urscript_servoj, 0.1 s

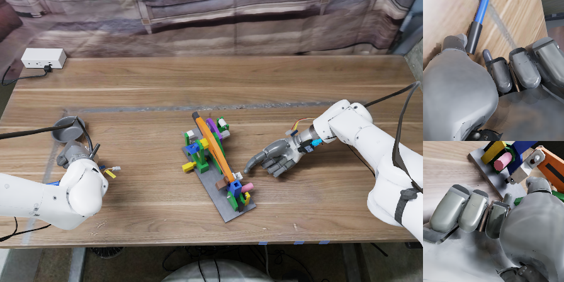R joints 5 -26 -88 -29 49 -19 72, 504 -89 62, -60 80 -3, -15 -8 99, 32, tips -44 -140 236, -41 -183 236, -14 -141 137, 7 -140 130, 21 -146 122. L joints -35 51 148 -111 27 66 -23, 507 421 28, -15 73 -67, 98 20 0, 34, tips -61 148 220, -61 192 220, -25 149 131, -6 151 126, 10 156 118. Camera 37 28 877, 57 -1 -82, -3 -100 0
servoj([0.0934, -0.4455, -1.5296, -0.5123, 0.8524, -0.3305, 1.2528]) # right
rq_move(169) # right
set_thumb([-0.044, -0.140, 0.236]) # right
set_index([-0.041, -0.183, 0.236]) # right
set_middle([-0.014, -0.141, 0.137]) # right
set_ring([0.007, -0.140, 0.130]) # right
set_little([0.021, -0.146, 0.122]) # right
servoj([-0.6087, 0.8932, 2.5751, -1.9440, 0.4777, 1.1516, -0.4052]) # left
rq_move(162) # left
set_thumb([-0.061, 0.148, 0.220]) # left
set_index([-0.061, 0.192, 0.220]) # left
set_middle([-0.025, 0.149, 0.131]) # left
set_ring([-0.006, 0.151, 0.126]) # left
set_little([0.010, 0.156, 0.118]) # left

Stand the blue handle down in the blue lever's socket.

rq_move(163) # right
set_thumb([-0.043, -0.140, 0.236]) # right
servoj([-0.5694, 0.9089, 2.5419, -1.9214, 0.5123, 1.1405, -0.4198]) # left
rq_move(158) # left
